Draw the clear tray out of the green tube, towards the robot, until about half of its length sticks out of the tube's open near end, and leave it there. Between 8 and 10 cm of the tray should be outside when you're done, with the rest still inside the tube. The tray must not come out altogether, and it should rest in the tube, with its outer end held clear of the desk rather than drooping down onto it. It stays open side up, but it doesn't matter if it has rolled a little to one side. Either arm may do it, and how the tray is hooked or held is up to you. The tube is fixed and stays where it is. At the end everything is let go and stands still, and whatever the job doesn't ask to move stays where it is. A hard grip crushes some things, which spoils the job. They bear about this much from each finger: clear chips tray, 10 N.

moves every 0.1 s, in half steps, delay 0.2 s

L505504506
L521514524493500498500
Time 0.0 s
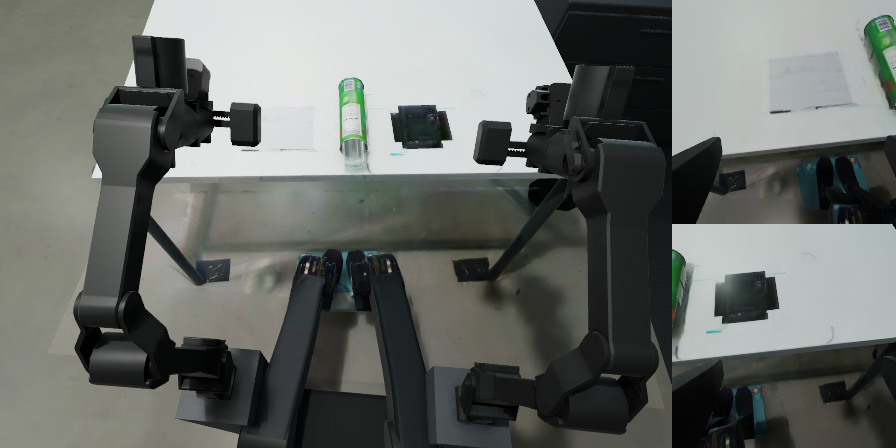C560 R577622361507566575600500491084 L451622373507566575600500491086

L547532547488498494500
L572548566482496494500
L599566575481496495500
L620580576480494498500
L637596568480494500500
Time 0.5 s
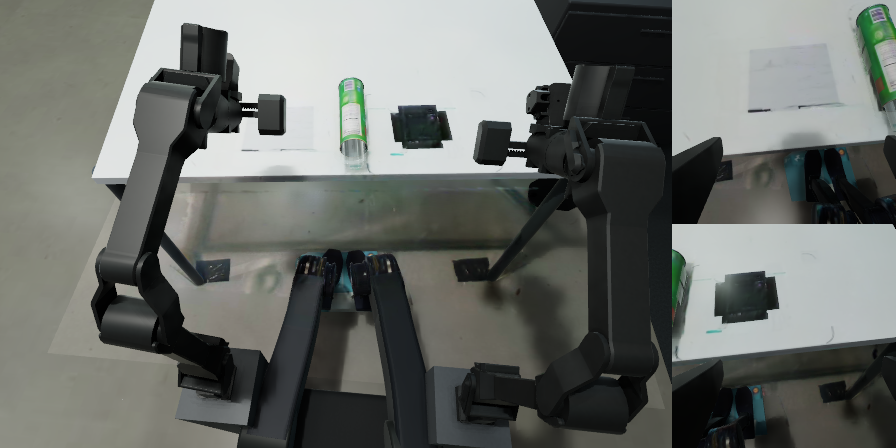C560 R577622361506566575600500491084 L465632385508574567600496493086

L649606554481494502500
L650610535482494504500
L640606517487494505500
L621594502492496506500
L592574497497498505500
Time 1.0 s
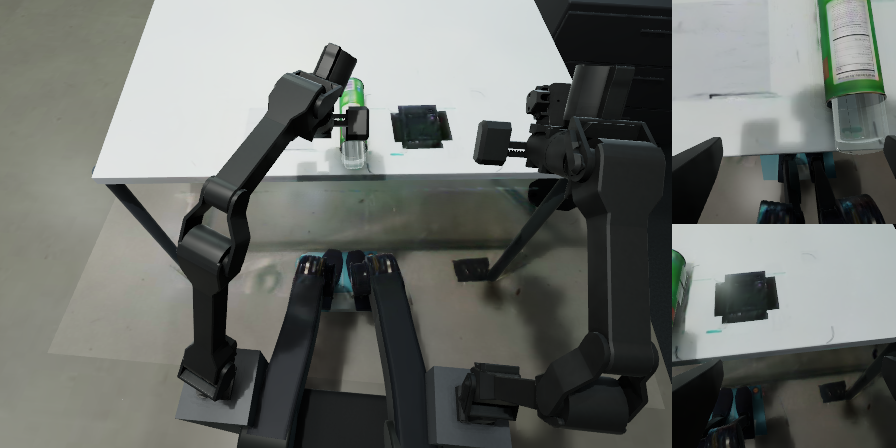C560 R577622361506566575600500491084 L501660396502584554600498498086

L555544495
L520516500
hold
hold
hold
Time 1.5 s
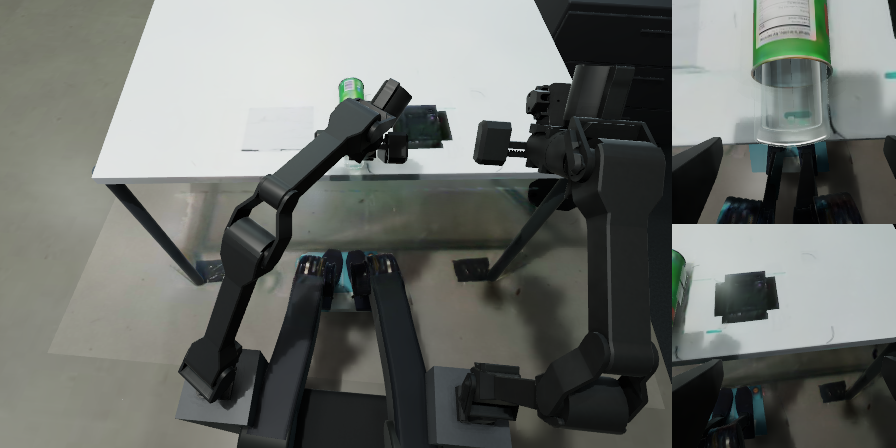C560 R577622361506566575600500491084 L514670394500585553600501499086

hold
L497502510500498500460
L494508515498498501460
L496512521498498501460
L499514521500500500460
L500518523500500500472
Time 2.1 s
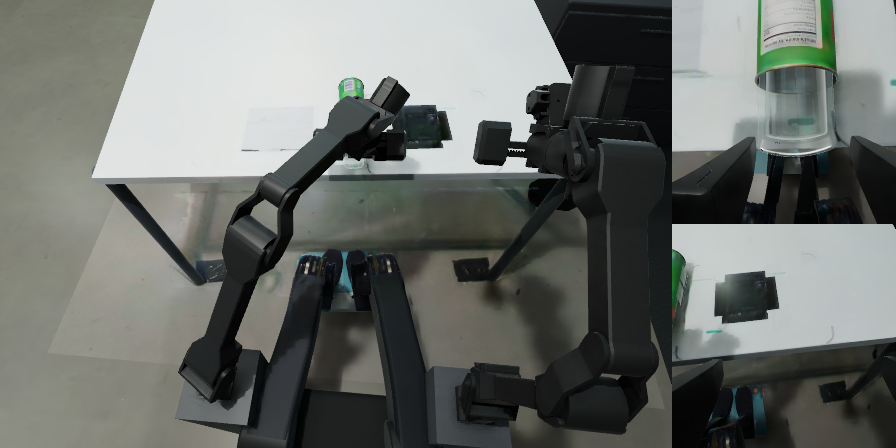C560 R577622361507566575600500491084 L513671397498585553600502501028

L500518523500500500485
L500520523
L502518522
L502522522
L502522519
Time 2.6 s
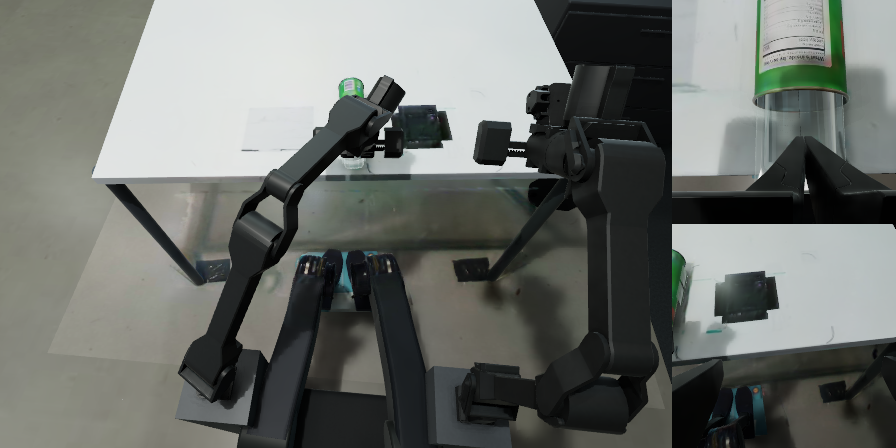C560 R577622361507566575600500491084 L513676403498585553600501501000

L500522516
L500518513
L500516510
L501516507
L500512497
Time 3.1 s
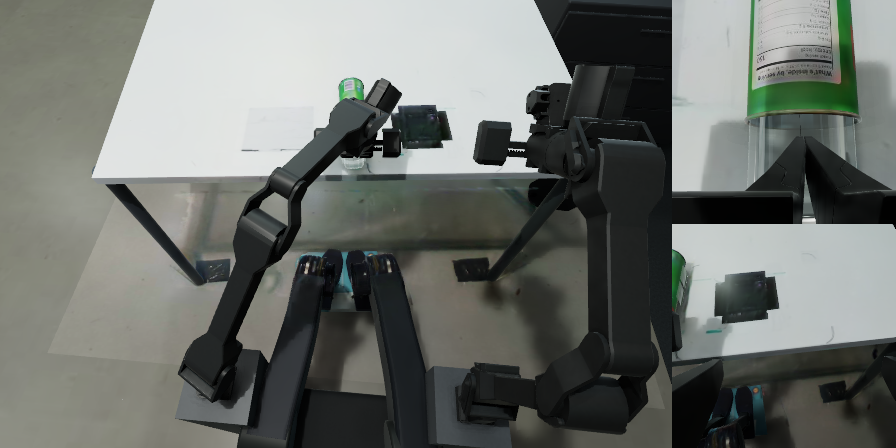C560 R577622361507566575600500491084 L513681406498585553600501501000

L501510489
L501506482
L500500474
L501500472
L501500469
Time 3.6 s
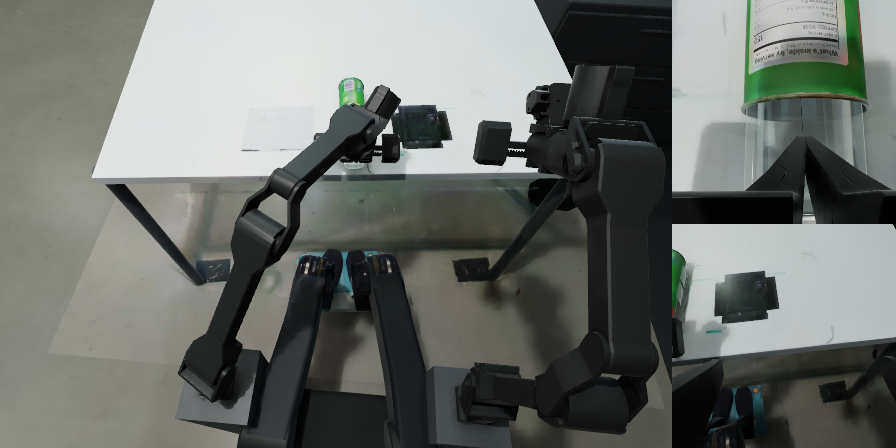C560 R577622361507566575600500491084 L513683403498585553600502500000

L500500480
L501500482
L500500477
L500498484
L501500489
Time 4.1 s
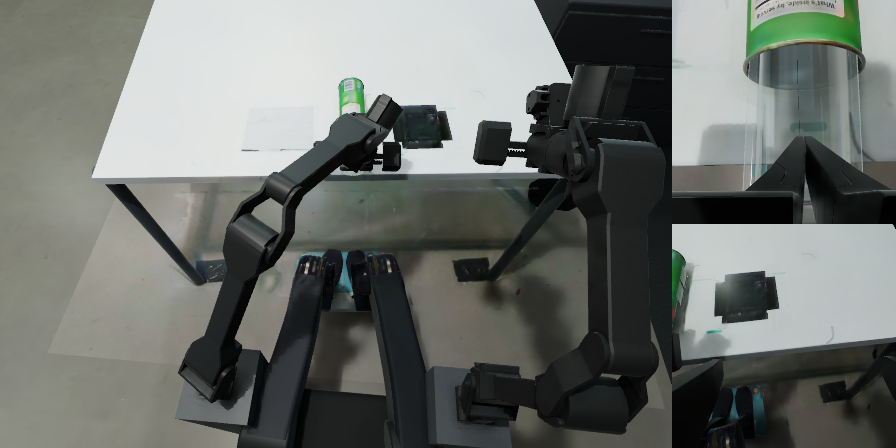C560 R577622361507566575600500491084 L513683397498585553600502500000

L499500488
L500498490
L500496497
L500486500
L498478501
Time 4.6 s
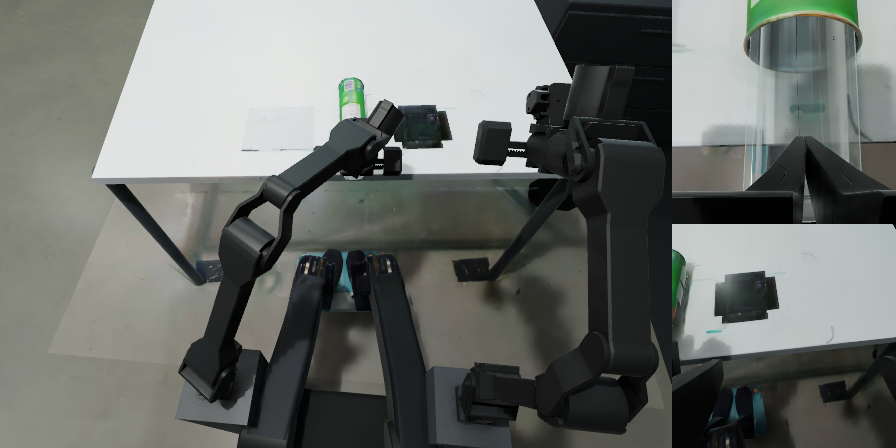C560 R577622361507566575600500491084 L513682395499585553600502500000

L502466499
L500458497
L501460492
L500466490
L501482494
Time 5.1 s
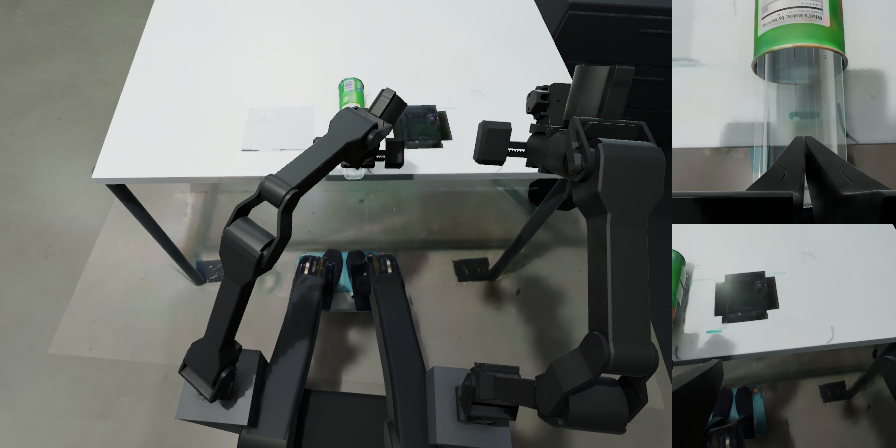C560 R577622361507566575600500491084 L513674395498585553600502500000

L500494497
hold
hold
hold
hold
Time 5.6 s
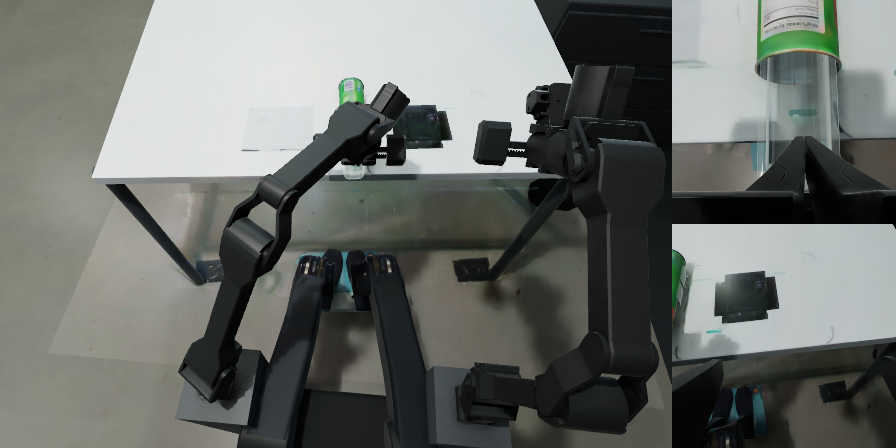C560 R577622361507566575600500491084 L513672394498585553600502500000

L499488493500500500540
L500476484500500500540
L500456474502500499540
L501448469503500500540
L500444467503500500538
L500448467503500500525
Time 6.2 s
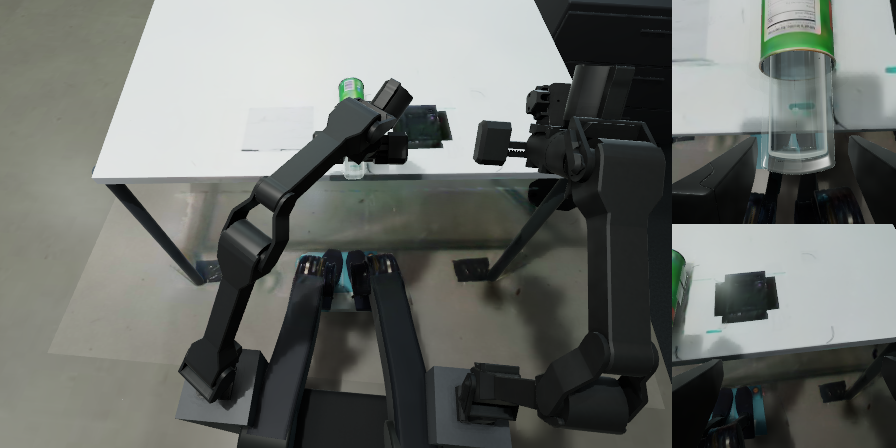C560 R577622361507566575600500491084 L513665390499585553600502500061

L500462474
L501472482
L499486493
L500494497
hold
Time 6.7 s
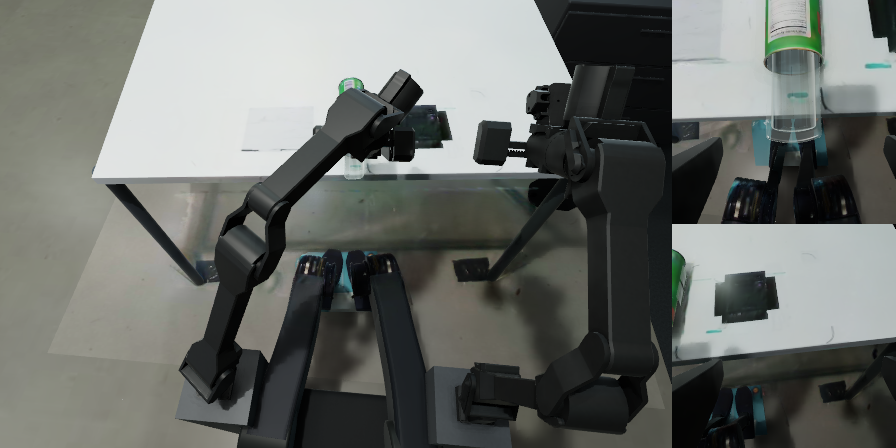C560 R577622361507566575600500491084 L514656384499584555600502500086

hold
hold
hold
hold
hold
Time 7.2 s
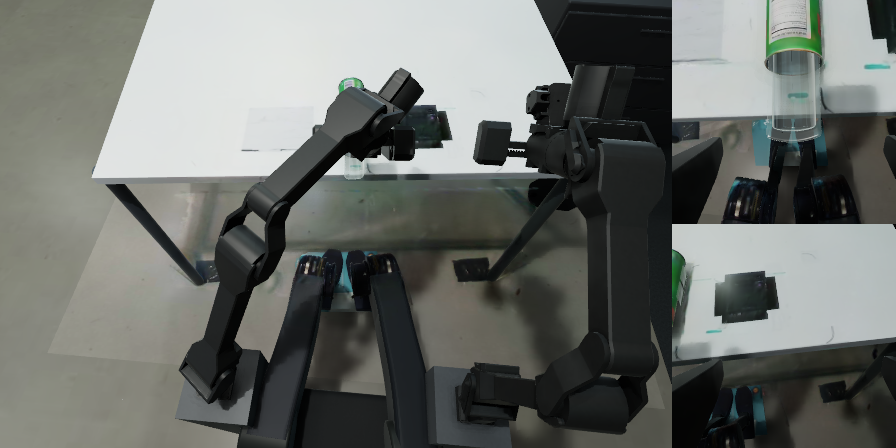C560 R577622361507566575600500491084 L513656385499584555600502500086

hold
hold
hold
hold
hold
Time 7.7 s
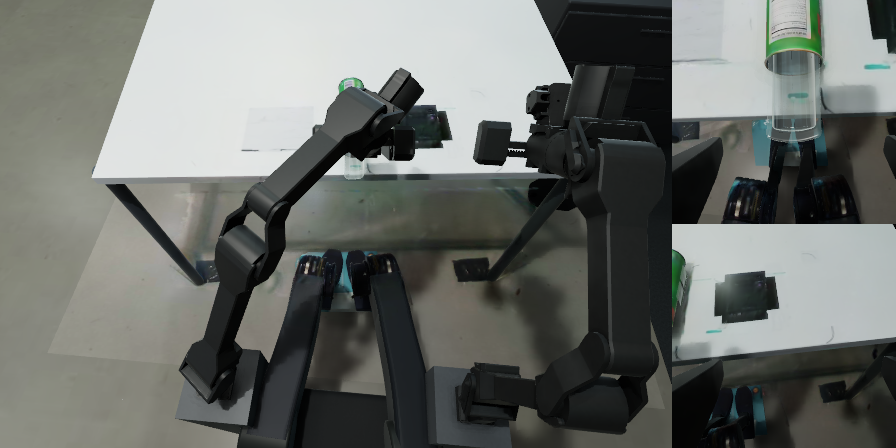C560 R577622361507566575600500491084 L513656385499584555600502500086

hold
hold
hold
hold
hold
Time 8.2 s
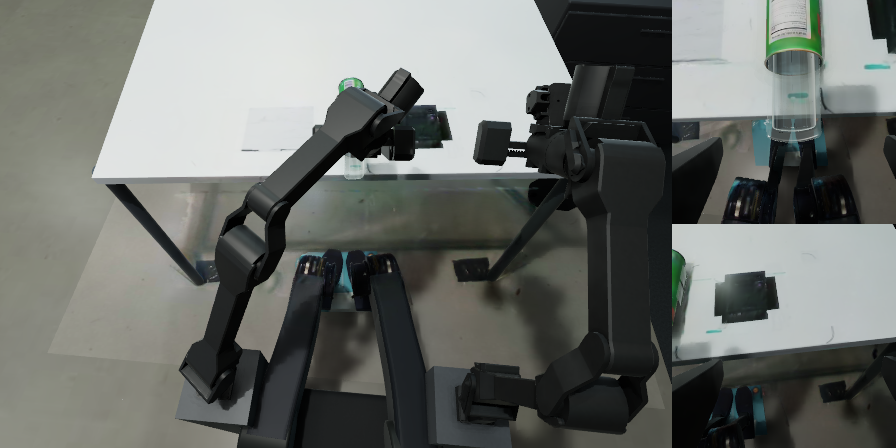C560 R577622361507566575600500491084 L513656385499584555600502500086

done
